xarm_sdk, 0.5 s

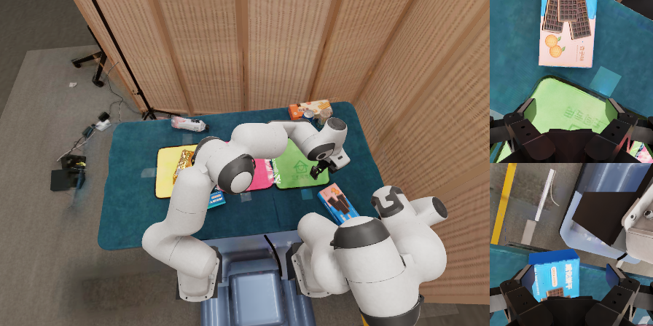R 97 -463 124, 4 32 -95, -44 86 27, 85. L 354 -327 125, -14 -6 -99, -50 86 1, 85. Camera -144 24 1228, 46 0 -89, -3 -100 -2
right.set_servo_cartesian([97.3, -462.5, 124.4, 163.9, 10.0, -155.9])
right.set_gripper_position(849)
left.set_servo_cartesian([354.5, -326.6, 125.3, 179.2, -8.7, -149.7])
left.set_gripper_position(846)

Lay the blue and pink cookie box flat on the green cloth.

right.set_servo_cartesian([88.2, -473.5, 117.7, 163.9, 10.0, -157.0])
left.set_servo_cartesian([353.4, -346.9, 119.5, 179.8, -10.3, -153.7])
left.set_gripper_position(850)
